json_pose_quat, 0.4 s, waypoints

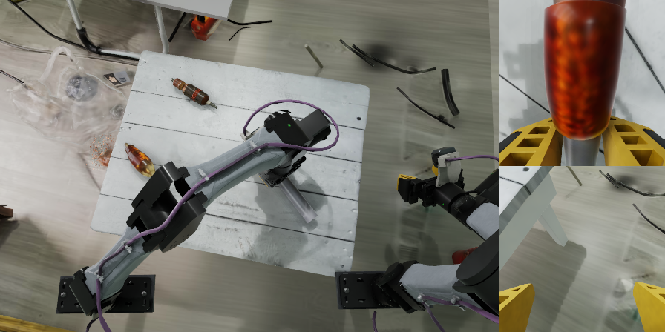R 266 -426 12, 68 24 -69, 25 -96 -8, 85. L 271 -77 24, -1 0 -100, 62 -79 -1, 29. Camera 49 -2 883, 27 -1 -96, -1 -100 1
{"right": {"position": [0.266, -0.426, 0.012], "rotation": [0.089, -0.914, -0.101, -0.383], "gripper": 0.085}, "left": {"position": [0.271, -0.077, 0.024], "rotation": [0.002, -0.945, -0.326, 0.005], "gripper": 0.029}}

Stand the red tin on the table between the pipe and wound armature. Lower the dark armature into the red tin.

{"right": {"position": [0.185, -0.512, -0.035], "rotation": [0.036, -0.880, -0.013, -0.473], "gripper": 0.090}, "left": {"position": [0.271, -0.079, 0.003], "rotation": [0.007, -0.941, -0.338, 0.002], "gripper": 0.063}}
